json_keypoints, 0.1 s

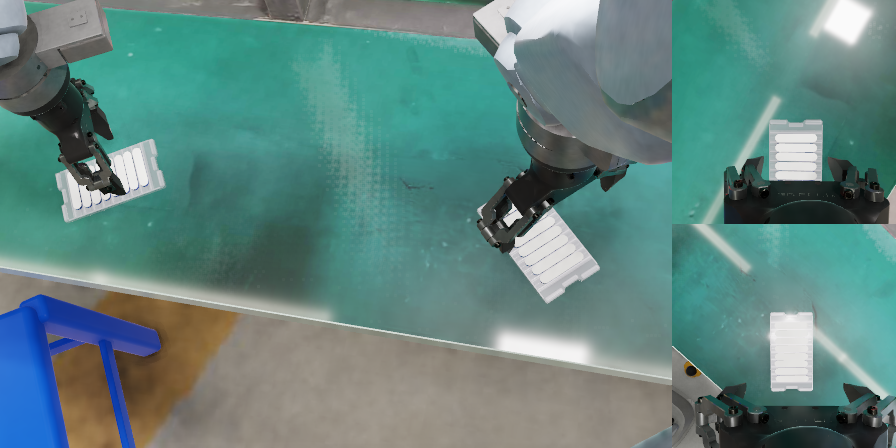R 448 -246 99, 0 0 -100, 57 -82 0, 102. L 540 223 32, 1 0 -100, -93 -36 0, 71. Camera 153 -201 861, 35 19 -92, 7 -98 -17
{"right": {"points": [448.9, -246.2, 218.7, 413.6, -195.9, 99.0, 483.0, -296.0, 98.4]}, "left": {"points": [539.7, 222.9, 152.2, 497.7, 206.3, 32.1, 583.1, 238.8, 32.4]}}

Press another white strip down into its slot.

{"right": {"points": [448.8, -246.2, 218.7, 413.2, -195.5, 98.9, 483.3, -296.5, 98.4]}, "left": {"points": [534.0, 233.7, 191.1, 482.9, 214.5, 70.8, 586.3, 253.9, 71.5]}}
